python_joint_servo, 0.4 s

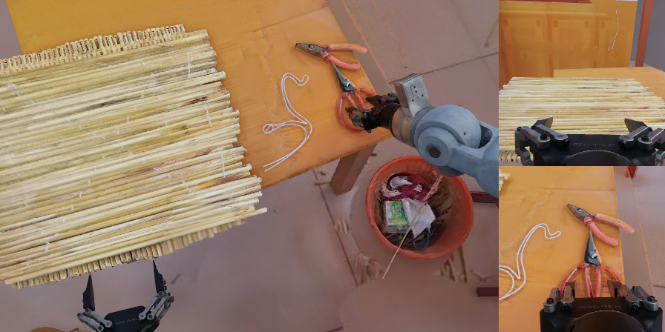R joints -14 29 -38 95 89 -28 29, 588 -306 465, 62 8 -78, 12 -99 -1, 46. L joints 96 -79 -34 -127 -10 13 4, 420 216 569, 95 -13 -27, -14 -99 0, 104. Camera 196 77 1530, 31 -12 -94, -36 -93 0
right.servo_j([-0.244, 0.505, -0.666, 1.653, 1.561, -0.492, 0.503])
right.gripper.move(0.046)
left.servo_j([1.673, -1.381, -0.592, -2.218, -0.178, 0.229, 0.071])
left.gripper.move(0.104)

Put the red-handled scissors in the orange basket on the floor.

right.servo_j([-0.243, 0.505, -0.668, 1.653, 1.562, -0.491, 0.503])
right.gripper.move(0.042)
